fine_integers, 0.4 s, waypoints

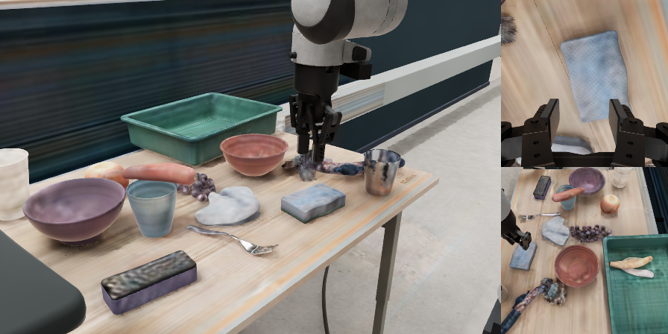R 414 -74 113, 2 2 -100, -89 46 -1, 41. Camera 23 597 409, 57 -72 -40, -79 -62 0
41444,-7350,11303,-16200,26609,132,4117

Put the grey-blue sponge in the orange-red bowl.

40071,-6930,7529,-18900,25080,-73,8098
